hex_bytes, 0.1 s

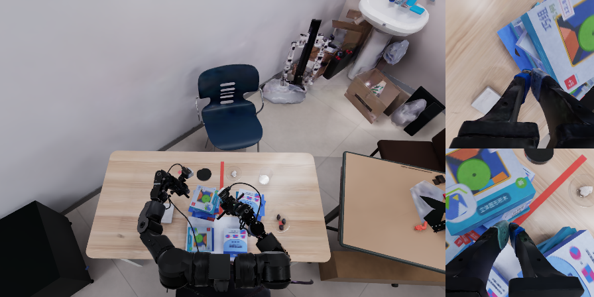R -4 1206 410, -47 73 49, 71 -1 70, 0. L -171 1207 460, 43 90 5, 64 -26 -72, 0. Camera 1370, 0 86 50, 100 0 0

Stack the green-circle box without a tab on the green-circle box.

80E7F58427FF8117FBFFF80381084080480B804FFF
